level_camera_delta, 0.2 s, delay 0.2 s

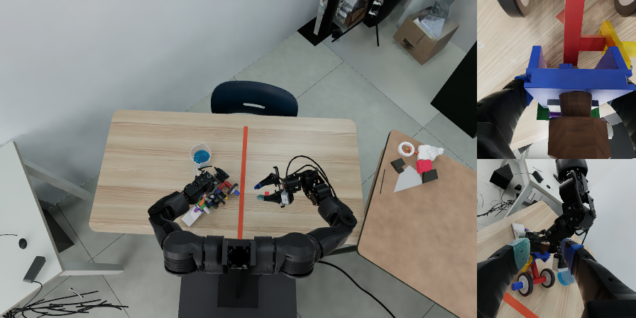R 65 1072 266, -97 8 -22, -21 -66 72, 32. L -125 1266 305, -1 100 -2, 72 0 -69, 60. Camera 1324, -1 94 35, 100 1 0

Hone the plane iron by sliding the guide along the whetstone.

R500500500500500500501 L530497533502500499459
